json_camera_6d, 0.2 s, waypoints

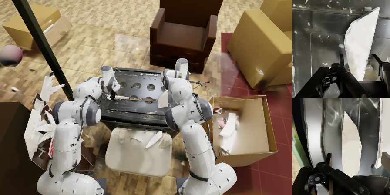R 245 -50 1373, 1 56 83, -99 -13 10, 88. L -266 -6 1404, 1 56 83, 1 -83 56, 52. Camera 1177, -1 -56 -83
{"right": {"position": [0.245, -0.050, 1.373], "rotation": [-0.164, 0.819, -0.550, -0.986, -0.133, 0.096], "gripper": 0.088}, "left": {"position": [-0.266, -0.006, 1.404], "rotation": [-1.000, 0.001, 0.017, 0.009, -0.829, 0.560], "gripper": 0.052}}

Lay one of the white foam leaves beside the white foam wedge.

{"right": {"position": [0.246, -0.049, 1.381], "rotation": [-0.172, 0.814, -0.555, -0.985, -0.139, 0.102], "gripper": 0.063}, "left": {"position": [-0.266, -0.009, 1.399], "rotation": [-1.000, 0.000, 0.016, 0.009, -0.828, 0.560], "gripper": 0.052}}
